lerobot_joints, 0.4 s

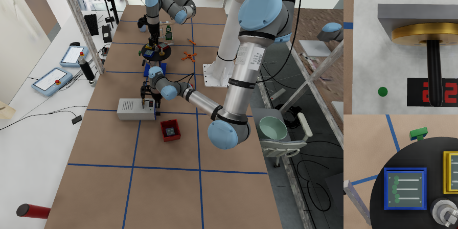R joints 40 -24 86 -115 116 77, 517 21 282, 0 0 -100, -30 -96 0, 67. L joints -48 -102 -102 -102 -122 -55, 476 410 88, 0 0 -100, 4 -100 0, 0. Camera 377 1107 1048, 1 -55 -83, -100 -3 1
{"right_j1.pos": 40.4, "right_j2.pos": -24.4, "right_j3.pos": 85.9, "right_j4.pos": -114.7, "right_j5.pos": 116.4, "right_j6.pos": 76.5, "right_grip.pos": 76, "left_j1.pos": -48.3, "left_j2.pos": -101.8, "left_j3.pos": -102.2, "left_j4.pos": -101.8, "left_j5.pos": -122.0, "left_j6.pos": -55.3, "left_grip.pos": 0}

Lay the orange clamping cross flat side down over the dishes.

{"right_j1.pos": 40.4, "right_j2.pos": -24.4, "right_j3.pos": 85.9, "right_j4.pos": -114.7, "right_j5.pos": 116.4, "right_j6.pos": 76.5, "right_grip.pos": 76, "left_j1.pos": -48.9, "left_j2.pos": -100.5, "left_j3.pos": -106.9, "left_j4.pos": -98.1, "left_j5.pos": -122.4, "left_j6.pos": -54.6, "left_grip.pos": 0}
